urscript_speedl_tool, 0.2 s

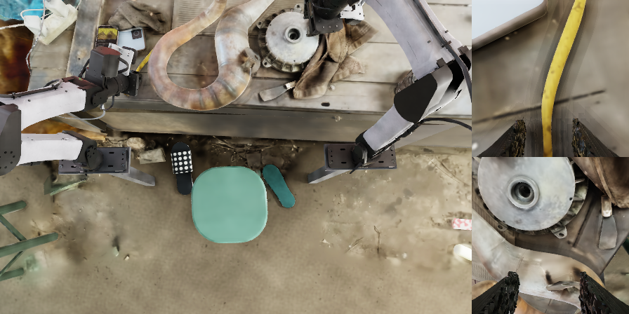R 179 682 464, -18 97 17, 16 20 -97, 44. L -325 887 428, 17 80 57, 96 0 -29, 36. Camera 904, -1 98 19, 100 1 0

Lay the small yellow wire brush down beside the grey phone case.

speedl(in_tool([0.001, -0.002, 0.001, 0.00, 0.00, 0.00]), a=5) # right
rq_move(133) # right
speedl(in_tool([0.051, 0.000, -0.096, 0.00, -0.03, 0.00]), a=5) # left
rq_move(157) # left
